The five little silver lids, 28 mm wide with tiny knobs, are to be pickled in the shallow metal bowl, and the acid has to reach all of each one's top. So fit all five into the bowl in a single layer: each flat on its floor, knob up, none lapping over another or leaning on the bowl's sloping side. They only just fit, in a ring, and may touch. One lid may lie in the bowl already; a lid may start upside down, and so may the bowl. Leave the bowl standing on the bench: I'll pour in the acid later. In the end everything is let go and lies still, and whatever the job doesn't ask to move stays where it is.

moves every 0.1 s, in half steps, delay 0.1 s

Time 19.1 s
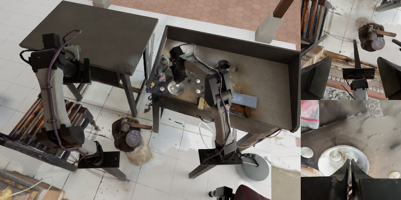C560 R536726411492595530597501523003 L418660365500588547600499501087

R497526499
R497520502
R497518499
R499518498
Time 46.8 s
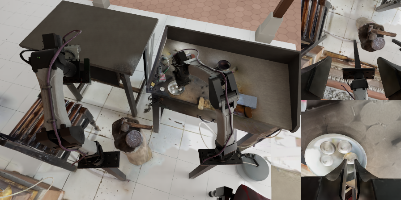C560 R541730406489595529595502530013 L418660365500588547600499501087

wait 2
R502454499
R502408499
R483390503501494502509
R467392503504488502509
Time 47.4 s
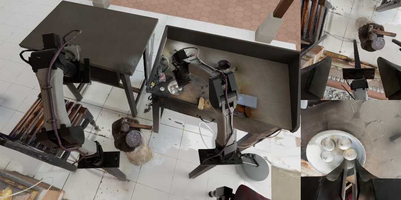C560 R541725406490595528595501530014 L418660365500588547600499501087

R434428490500482500507
R409460479497478499500
R391490480496476498500
R391510482494478497500
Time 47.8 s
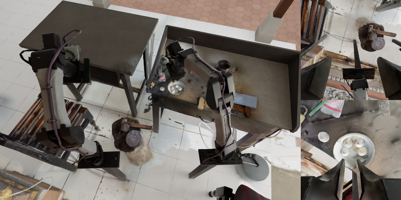C560 R528714407486594531592501538022 L418660365500588547600499501087

R415526489494484497500
R440532496497488499500
R472532495497494499500
R488528503500496500500
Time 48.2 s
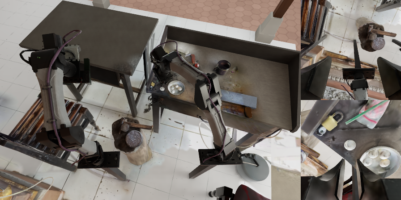C560 R513720405485595526587501548022 L418660365500588547600499501087

R493516508
R493510508
R495506507
R494506506
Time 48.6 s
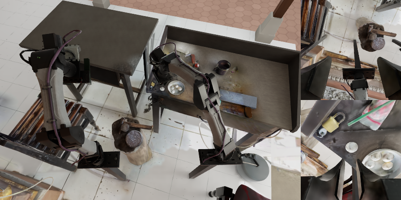C560 R513722405485596525587501549022 L418660365500588547600499501087

R496506505
R496506505
R498506504
R498504504
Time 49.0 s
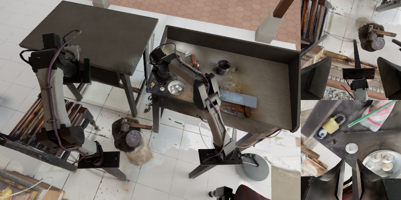C560 R513722405484595526587501549022 L418660365500588547600499501087

hold
hold
hold
hold
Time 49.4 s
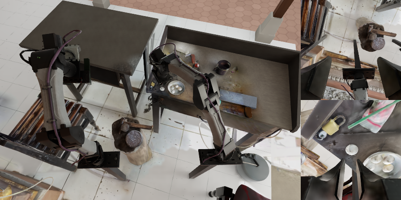C560 R512723406484595526587501549022 L418660365500588547600499501087

hold
R499510503
R500520504
R501528506
R502530503
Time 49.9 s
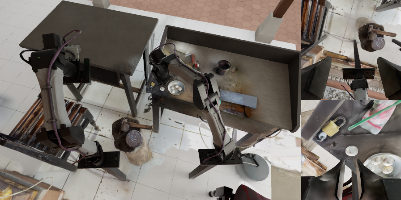C560 R512724406484595527587501550022 L418660365500588547600499501087

R502522503
R503516505
R501514506
R502518503
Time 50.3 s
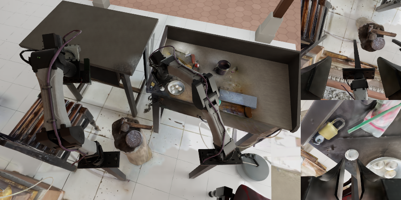C560 R512727406484595526587501550022 L418660365500588547600499501087

R504522502
R504516502
R502508503
R503502505
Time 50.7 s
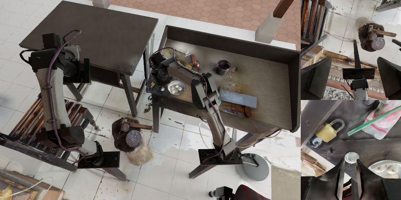C560 R512730406484595526587501550022 L418660365500588547600499501087

R502500503
R504500502
hold
hold
R502502499498500501478
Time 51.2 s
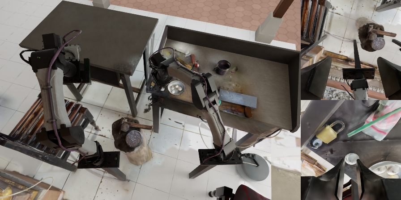C560 R512730406484595526587501550022 L418660365500588547600499501087

R499502498498500501478
R499500498498500501490
hold
hold
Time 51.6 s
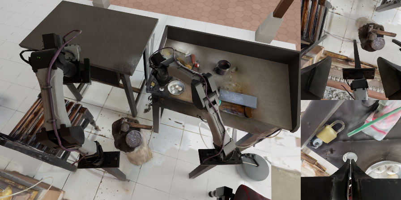C560 R512730406484595527587501550002 L418660365500588547600499501087

hold
R502458499
R502414499
R516394495
R532394488
R582434466
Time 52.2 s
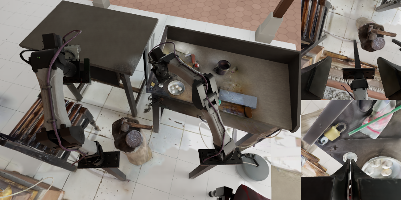C560 R511722408483594528587501550002 L418660365500588547600499501087

R619442454
R624444459
R598444482512498509499
R554460501519496512499
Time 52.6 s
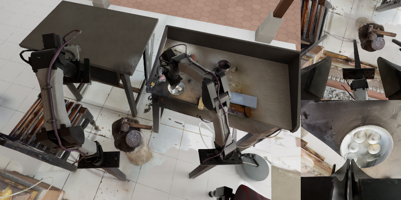C560 R530721399489597520588500548002 L418660365500588547600499501087

R525480504516494512499
R503478510513494511499
R494468513513496511499
R490456515513496511499
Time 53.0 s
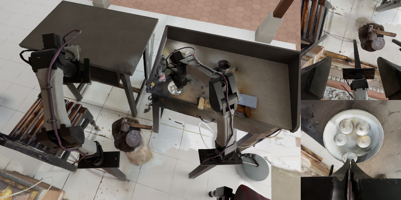C560 R537724398488597521587500549002 L418660365500588547600499501087

R493456511512498509499
R494456506509498508499
R496456505508500507499
R498462504508500507499
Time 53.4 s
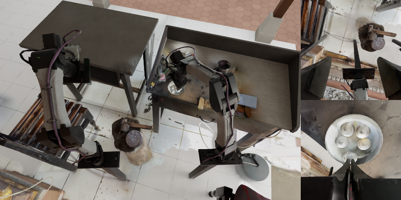C560 R536722399486596523587501550002 L418660365500588547600499501087

R499472503506500503499
R501488502
hold
R502506499
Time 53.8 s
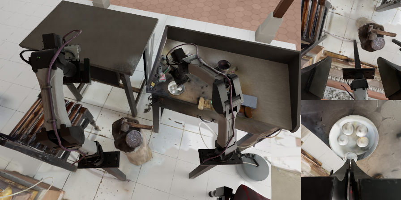C560 R535717400483595527587501550002 L418660365500588547600499501087

R502506499
R502506499
R502506499
R502506499
R502506499
R502506499
R502506499
R502506499
R503524498
R506540499
R507546500
R502540508
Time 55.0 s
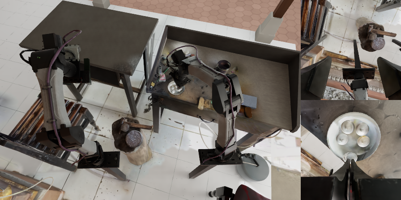C560 R537721398484595525587501550002 L418660365500588547600499501087

R498534513
R497530511
R498532508
R497532506
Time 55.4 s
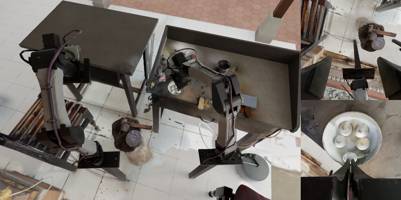C560 R537724398484595526587501550002 L418660365500588547600499501087

R497532506
R496534505
R496532505
R498528504
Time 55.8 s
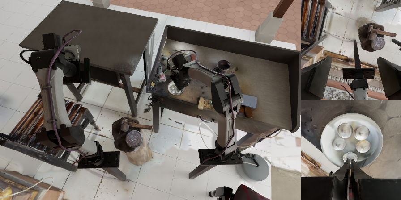C560 R537727399484595527587501550002 L418660365500588547600499501087

R498522504
R498520504
R498520501
R498520501
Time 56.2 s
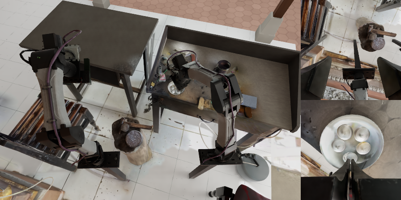C560 R537728399483595528587501550002 L418660365500588547600499501087

R500516500
R500510500
hold
hold
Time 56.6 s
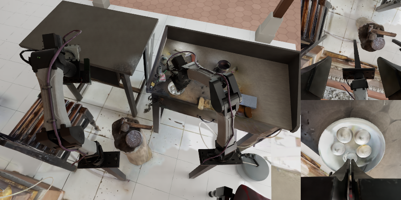C560 R537729399484595527587501550002 L418660365500588547600499501087

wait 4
R499502498498500501514
R499502498498500501511
R499502498498500501508
hold
hold
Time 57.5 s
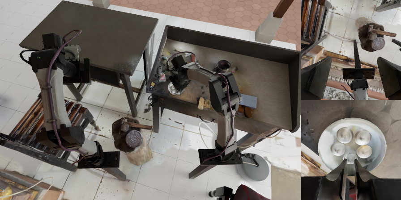C560 R537730399484595526587501550013 L418660365500588547600499501087

hold
R500456500
R500414500
R500390500506500503500
R500376500513500506500
R506404490519500510540
R507422489527500515540
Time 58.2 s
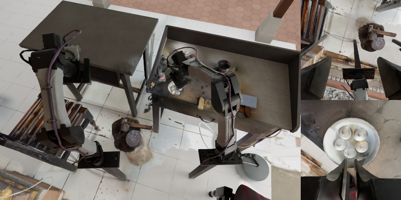C560 R537722400483595527587501550020 L418660365500588547600499501087

R507444492532500519540
R503460501534500519535
R494458517531500517529
R487450526527498515513
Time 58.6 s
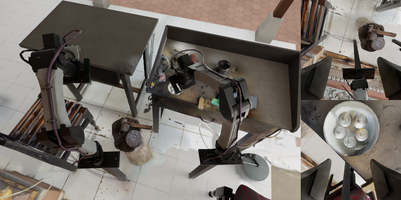C560 R540721395479592532587502549080 L418660365500588547600499501087

R485444530525498511500
R487446521521498509500
R491448517518500508500
R493450511516500507500
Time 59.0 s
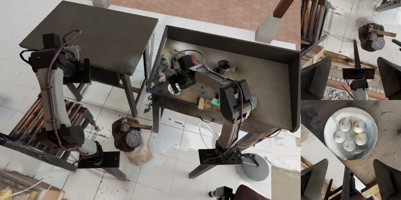C560 R539720397477590536587502550086 L418660365500588547600499501087

R494456510513500506500
R495472507509500504500
R497492502
hold
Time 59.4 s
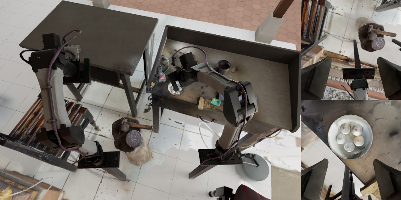C560 R538714398474587543587501550086 L418660365500588547600499501087

hold
hold
hold
hold
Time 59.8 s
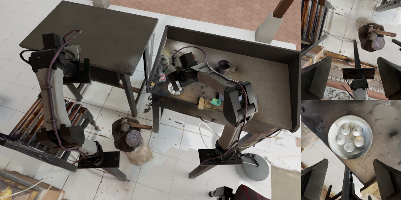C560 R538714398474586543587501550086 L418660365500588547600499501087

hold
hold
hold
hold
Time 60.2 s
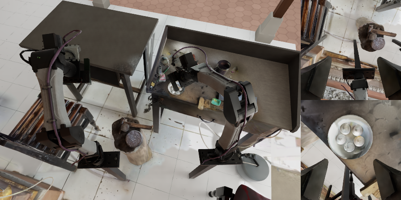C560 R538714398474587543587501550086 L418660365500588547600499501087

hold
hold
hold
hold
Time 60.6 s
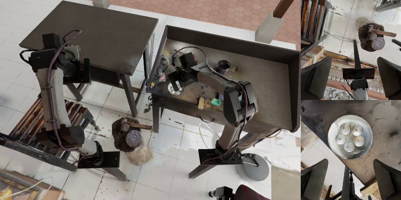C560 R538714398474587543587501550086 L418660365500588547600499501087

done
